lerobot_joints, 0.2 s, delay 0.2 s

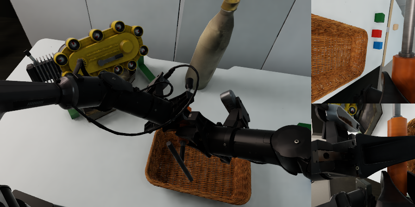R joints 35 72 -39 63 25 -1, 219 -33 251, 30 76 -58, -7 -59 -81, 26. L joints -37 94 -56 -81 35 16, 262 -42 238, 14 -82 -55, 9 -54 83, 22. Camera -54 -6 715, 60 9 -79, 18 -98 2
{"right_j1.pos": 35.3, "right_j2.pos": 71.6, "right_j3.pos": -39.2, "right_j4.pos": 63.2, "right_j5.pos": 25.0, "right_j6.pos": -1.0, "right_grip.pos": 26, "left_j1.pos": -36.7, "left_j2.pos": 94.4, "left_j3.pos": -55.5, "left_j4.pos": -81.3, "left_j5.pos": 34.9, "left_j6.pos": 16.2, "left_grip.pos": 22}

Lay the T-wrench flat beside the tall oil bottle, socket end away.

{"right_j1.pos": 35.7, "right_j2.pos": 72.3, "right_j3.pos": -39.4, "right_j4.pos": 63.1, "right_j5.pos": 24.4, "right_j6.pos": -1.0, "right_grip.pos": 0, "left_j1.pos": -36.6, "left_j2.pos": 94.3, "left_j3.pos": -55.4, "left_j4.pos": -81.4, "left_j5.pos": 34.7, "left_j6.pos": 16.2, "left_grip.pos": 0}
